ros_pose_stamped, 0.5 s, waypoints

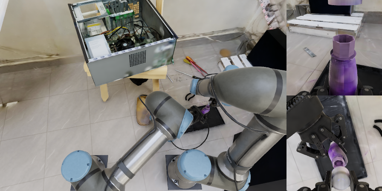R 401 -466 227, 0 0 -100, 100 -7 0, 30. L 399 -462 98, 48 -79 -38, -85 -52 0, 37. Camera -113 -17 1182, 51 -2 -86, -1 -100 2
right_pose: {position: {x: 0.4011, y: -0.4656, z: 0.2267}, orientation: {x: -0.732, y: -0.681, z: 0.002, w: 0.000}}
right_gripper: {position: 0.0300}
left_pose: {position: {x: 0.3987, y: -0.4625, z: 0.0980}, orientation: {x: 0.723, y: -0.406, z: 0.487, w: 0.274}}
left_gripper: {position: 0.0370}

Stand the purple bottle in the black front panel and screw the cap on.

right_pose: {position: {x: 0.4000, y: -0.4638, z: 0.2026}, orientation: {x: -0.718, y: -0.696, z: 0.002, w: 0.000}}
right_gripper: {position: 0.0005}
left_pose: {position: {x: 0.3994, y: -0.4623, z: 0.0970}, orientation: {x: 0.723, y: -0.405, z: 0.487, w: 0.274}}
left_gripper: {position: 0.0000}
